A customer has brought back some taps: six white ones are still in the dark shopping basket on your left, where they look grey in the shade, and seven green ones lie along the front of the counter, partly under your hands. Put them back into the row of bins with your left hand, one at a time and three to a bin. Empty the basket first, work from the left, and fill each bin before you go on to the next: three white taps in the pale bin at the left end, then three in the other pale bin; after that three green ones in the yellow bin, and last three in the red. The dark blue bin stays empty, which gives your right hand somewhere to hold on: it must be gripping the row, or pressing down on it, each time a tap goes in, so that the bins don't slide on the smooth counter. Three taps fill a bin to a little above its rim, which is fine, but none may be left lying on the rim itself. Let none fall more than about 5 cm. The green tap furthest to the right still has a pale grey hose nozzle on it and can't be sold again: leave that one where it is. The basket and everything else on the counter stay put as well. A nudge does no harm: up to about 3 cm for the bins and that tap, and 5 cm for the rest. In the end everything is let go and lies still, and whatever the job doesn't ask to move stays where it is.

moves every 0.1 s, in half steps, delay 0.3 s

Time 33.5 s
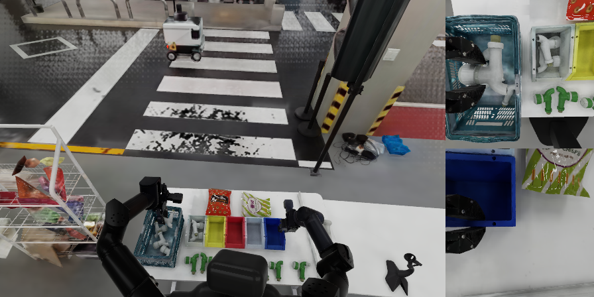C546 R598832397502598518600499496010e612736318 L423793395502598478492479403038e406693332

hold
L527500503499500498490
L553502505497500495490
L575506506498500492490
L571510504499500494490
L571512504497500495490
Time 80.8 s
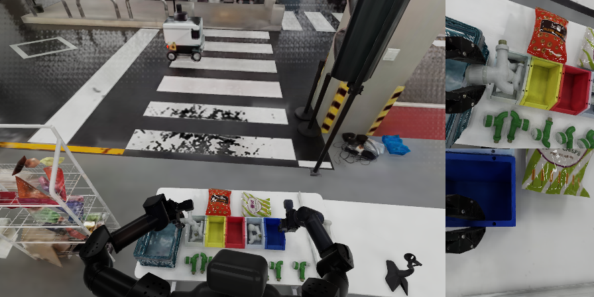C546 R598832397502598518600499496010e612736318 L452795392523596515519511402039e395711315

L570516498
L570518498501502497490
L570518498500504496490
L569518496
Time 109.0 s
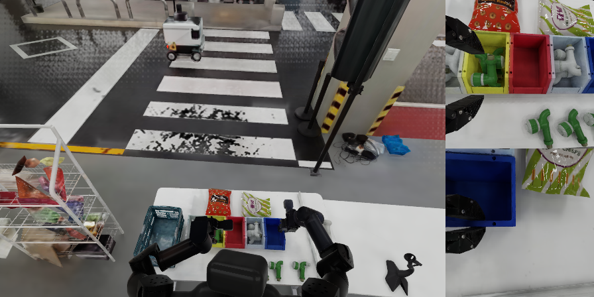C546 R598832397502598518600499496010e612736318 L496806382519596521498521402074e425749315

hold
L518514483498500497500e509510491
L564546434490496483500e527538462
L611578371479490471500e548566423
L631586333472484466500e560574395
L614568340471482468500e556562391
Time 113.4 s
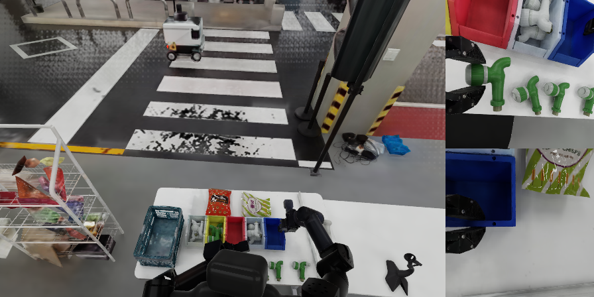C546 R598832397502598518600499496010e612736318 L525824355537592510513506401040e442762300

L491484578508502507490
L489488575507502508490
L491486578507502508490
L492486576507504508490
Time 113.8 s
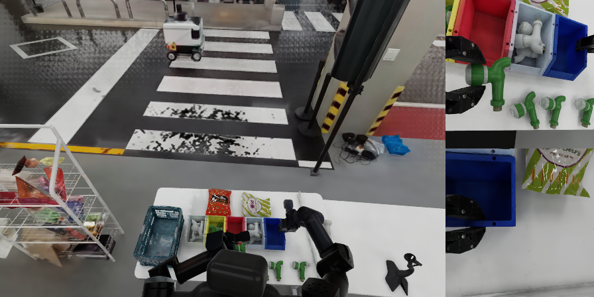C546 R598832397502598518600499496010e612736318 L524819369533593514510511401040e443758310

L490486577507504508490
L490490577507502508490
L490492577506502506490
L492504576506502506490
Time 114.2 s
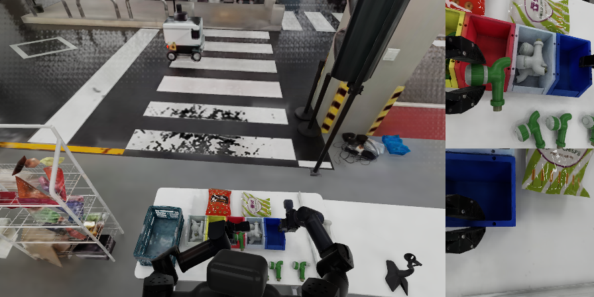C546 R598832397502598518600499496010e612736318 L522817383529594518507516402040e446754318

L488514578507502508490
L490536556505502509490
L490552540505502509490
L495568516
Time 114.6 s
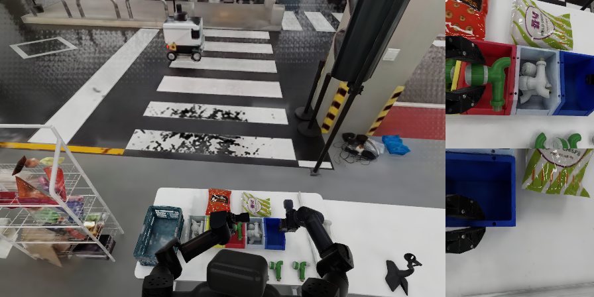C546 R598832397502598518600499496010e612736318 L521818398525595521504521402040e451750324

L497570506
L496562497e514500501
L497550495e509496504
L497520504501500502514
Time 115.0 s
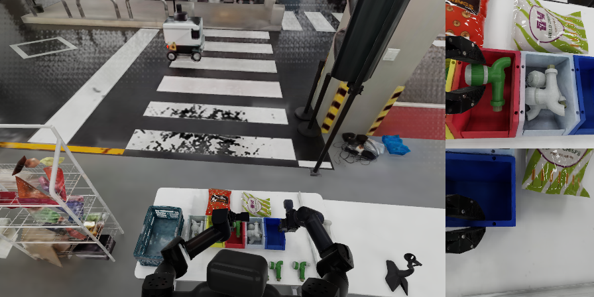C546 R598832397502598518600499496010e612736318 L520830404521595524502524403040e455749326

L500502504500500500514
L502492503502500499512
L501492502500500500505
L502472495
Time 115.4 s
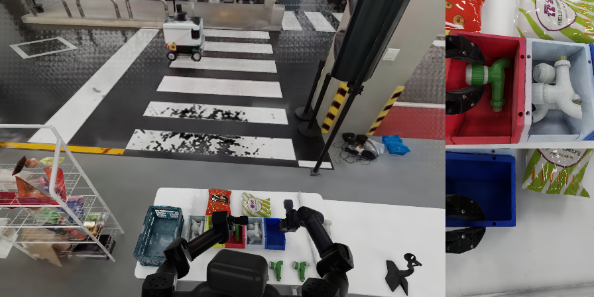C546 R598832397502598518600499496010e612736318 L519836403521595523502523403048e457749325

L500452491
L503430494502500499522e467482519
L503420494500500500522e469474527
L512410484501500502516
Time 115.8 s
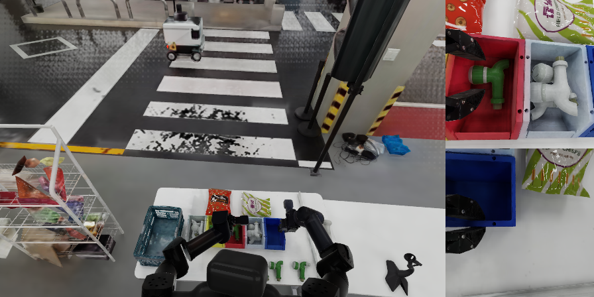C546 R598832397502598518600499496010e612736318 L519832401521595522502522403053e455748326

L523410471499498503506
L530418460
L530424460500500500500
L519456476
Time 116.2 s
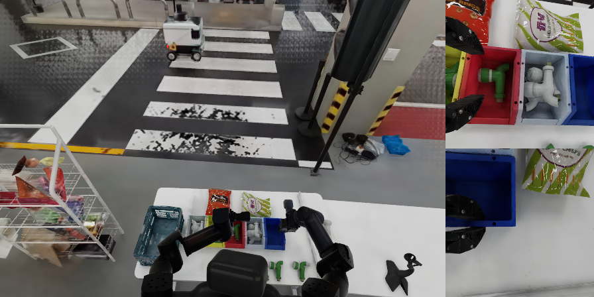C546 R598832397502598518600499496010e612736318 L520816396519596521504520402074e450745330

L509484495
hold
hold
hold
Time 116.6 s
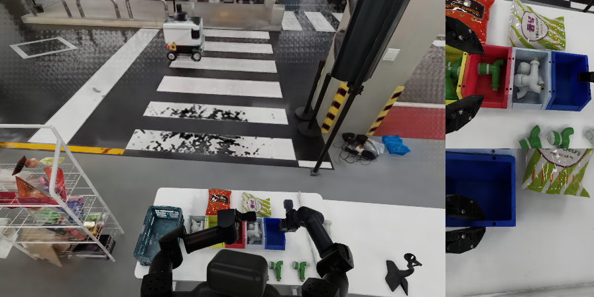C546 R598832397502598518600499496010e612736318 L524806391519596521504520402074e451742332

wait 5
L511506478498496497488
L520512454496492493488
L530522435494490490490
L532524434493490488500
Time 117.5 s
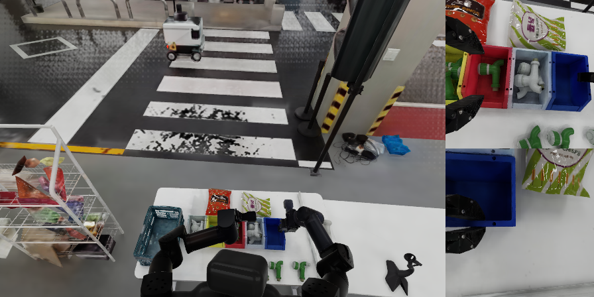C546 R598832397502598518600499496010e612736318 L524806391519596521506521402072e451744331

L531526432493490488500
L529526433493490488500
L530526431493492488500
L529524433493490488500
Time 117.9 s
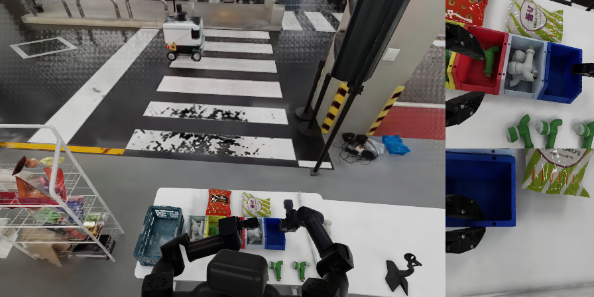C546 R598832397502598518600499496010e612736318 L530810379524595520515517403062e453750324

L529524433493490488500
L529526433493490488500
L528526432492490491500e524538425
L528526432491490489500e525534422
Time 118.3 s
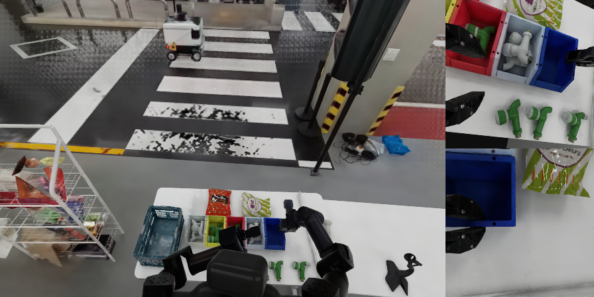C546 R598832397502598518600499496010e612736318 L536815366531593519522512403062e456758313

L519520453493494492500
L514516460494494494500
L518512462496494493500
L518516455493496492500
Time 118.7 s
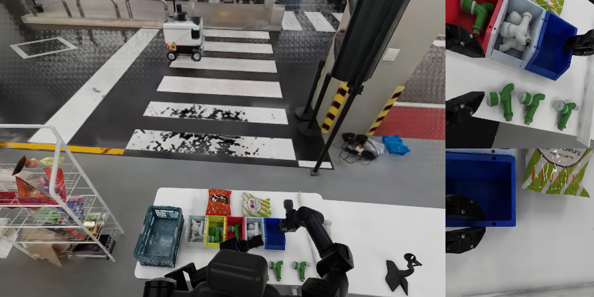C546 R598832397502598518600499496010e612736318 L540819355536592517529506404062e460764301

L509510475495496496500
L508508482
L510508481498496497500
L508510477e511506462
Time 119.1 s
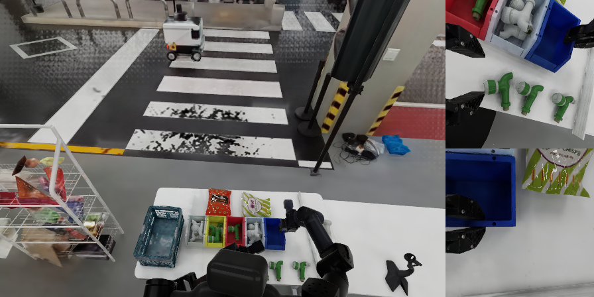C546 R598832397502598518600499496010e612736318 L543821348539591516532503405062e461766294

L505510481498498497500
L507512480496498497500
L505510484
L507508484496498497500
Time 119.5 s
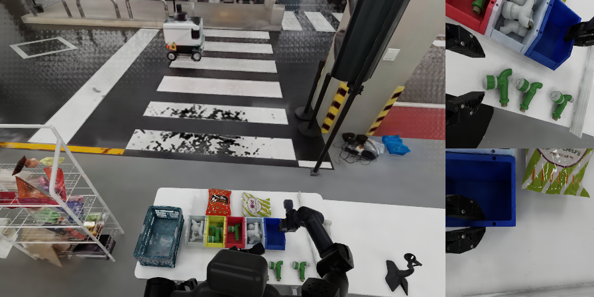C546 R598832397502598518600499496010e612736318 L545822345540590516534502406062e463767289

L505510484
L501508490
L502504495
hold
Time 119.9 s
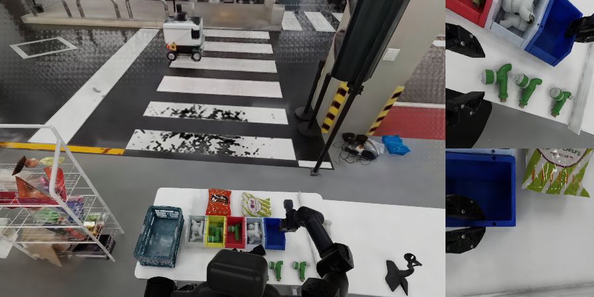C546 R598832397502598518600499496010e612736318 L546824343541590515535500406062e464767286

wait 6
L509518504
L520536507499498498500
L519550505
L517552509497500502500
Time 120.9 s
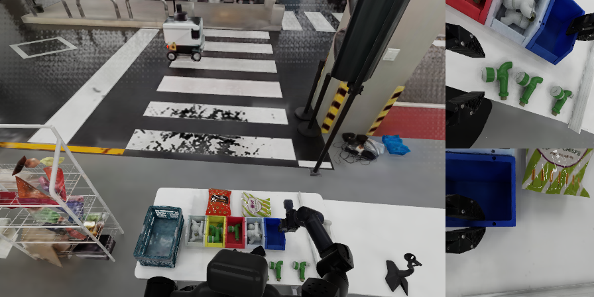C546 R598832397502598518600499496010e612736318 L547825343542590515535500406062e464767285

L511552512
L504550516501500502500
L500544504
L498534505
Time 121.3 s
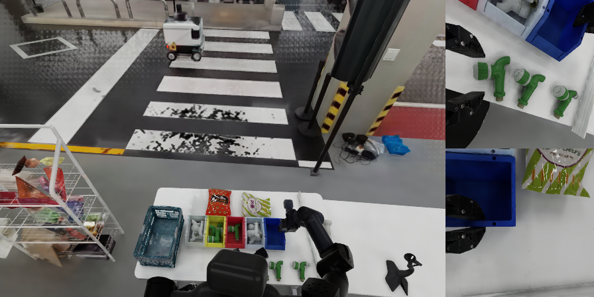C546 R598832397502598518600499496010e612736318 L552835344542590514535498407062e466767287

L498516505498500501462
L497504506498500501462
L499498507500500500471
L499500503500500500485
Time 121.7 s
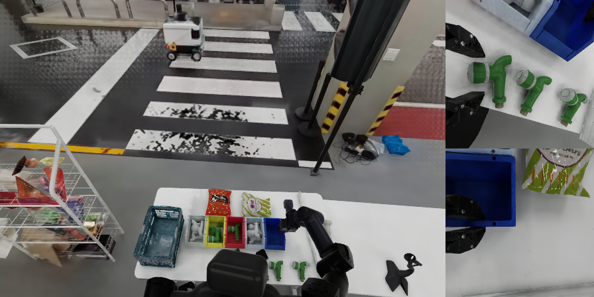C546 R598832397502598518600499496010e612736318 L552843343542590512536496407053e466766289

L499500503502500499485
L499500503502500499485
L497476502501502502490
L497452502502502503490
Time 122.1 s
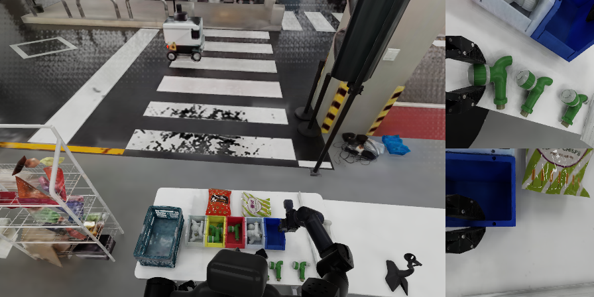C546 R598832397502598518600499496010e612736318 L552843344542590513536496407040e466766290

L495430524507504505490
L487424537508508507490
L491450533507506505490e489488545
L500478516505502502490
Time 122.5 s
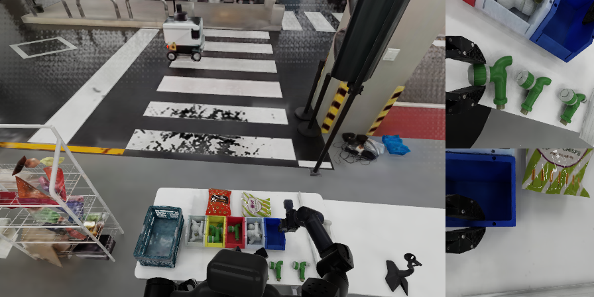C546 R598832397502598518600499496010e612736318 L551836344539591512535497406040e465766293

hold
hold
hold
L487488521503502501490
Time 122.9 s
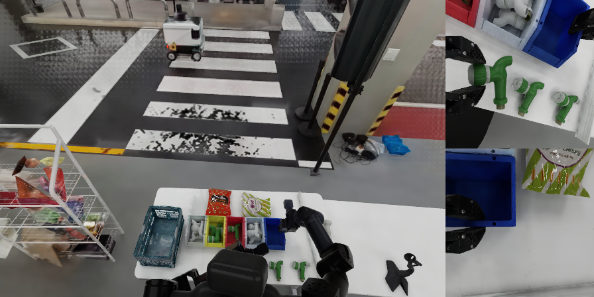C546 R598832397502598518600499496010e612736318 L549829348537592514532501405040e464764299

L475478541503506505490
L467472560504506507490
L467472564506508506490
L461478561504506507490
L463478560504506507490
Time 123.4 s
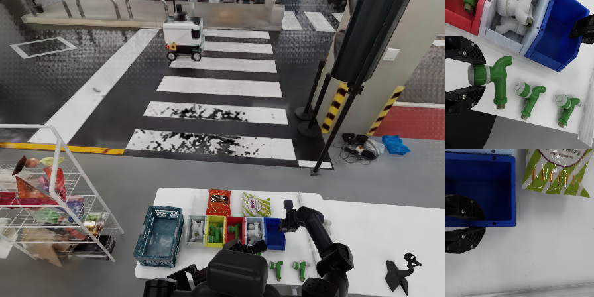C546 R598832397502598518600499496010e612736318 L545826354536592513529503404040e461762305

L465476561504508507490
L464476562504508507490
L464474563504506507490
L464476562504506507490
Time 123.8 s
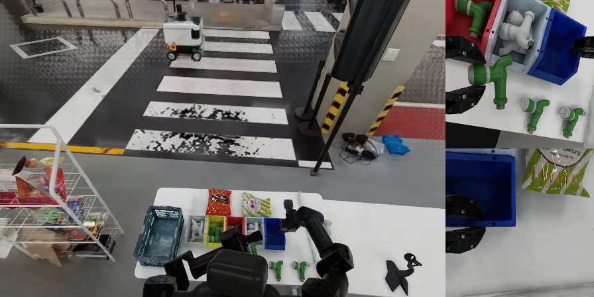C546 R598832397502598518600499496010e612736318 L538822365532594513524505403040e457757315

L464476562504508507490
L463476560504508507490
L462478563504506507490
L462482563504506507490
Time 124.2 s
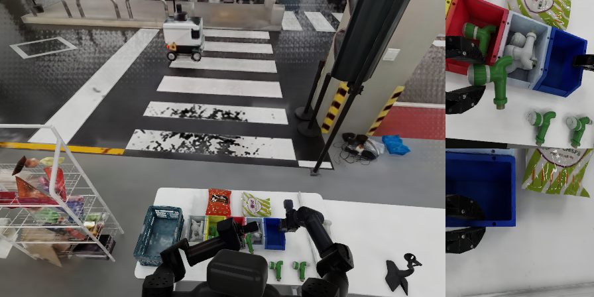C546 R598832397502598518600499496010e612736318 L531817376528595513519508402040e452750324

L462494563502508508490
L461506561502508508490
L468532545502506508490
L477554529501504506490
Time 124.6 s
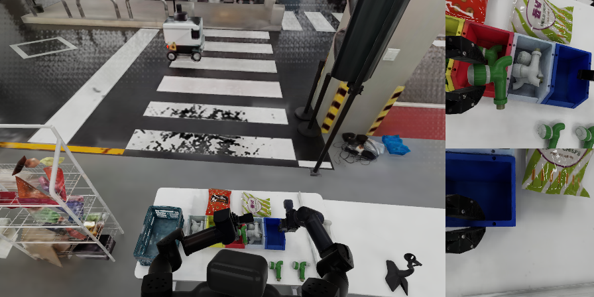C546 R598832397502598518600499496010e612736318 L524814388525596513512510401040e449744331

L491568509
L496572500
L497560495
L498546497
